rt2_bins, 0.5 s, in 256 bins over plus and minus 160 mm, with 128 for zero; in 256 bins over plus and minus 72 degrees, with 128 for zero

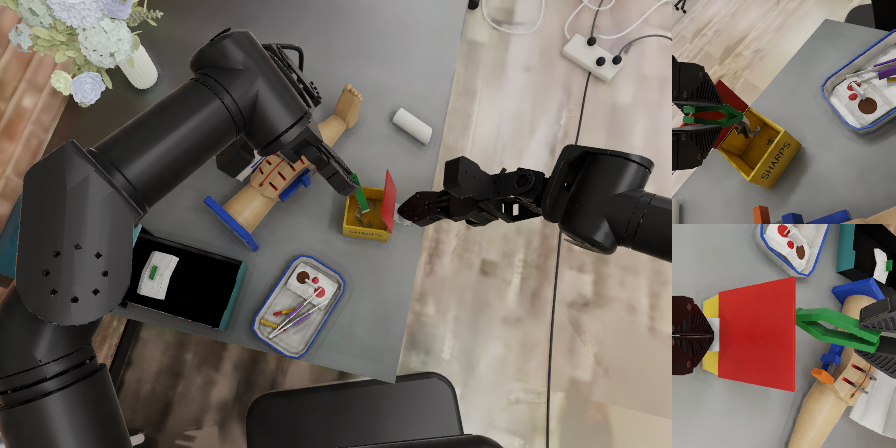R 454 -129 67, 16 62 -76, 97 -25 0, 0. L 479 -17 180, -30 -52 -80, 88 16 -44, 19. Camera 190 35 901, 29 -3 -96, -11 -99 0

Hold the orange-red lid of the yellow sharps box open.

0 128 128 128 128 128 128 255 130 120 126 131 128 127 255
